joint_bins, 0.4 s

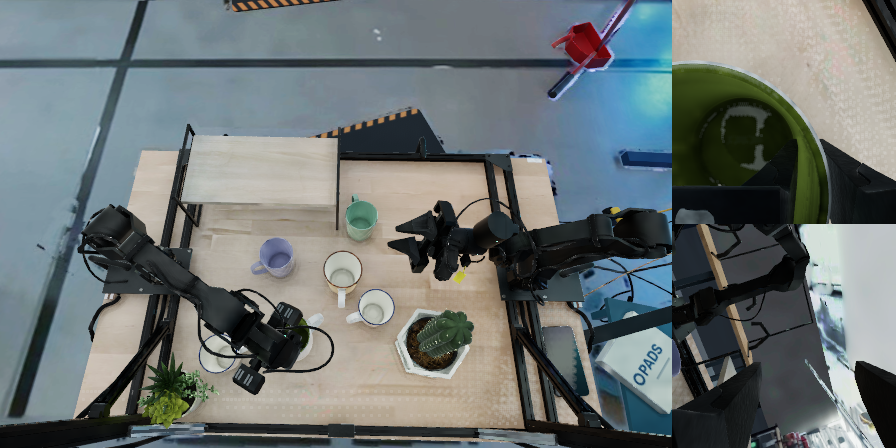R joints -6 66 18 62 -8 -74, 14 -105 281, -4 98 20, 25 -19 95, 50. L joints -32 96 70 -40 0 -5, -209 134 113, -22 -33 -92, -89 46 4, 9. Camera -288 16 1037, 40 0 -92, 2 -100 0

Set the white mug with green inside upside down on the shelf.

128 128 128 127 128 128 160 148 120 121 171 159 117 0
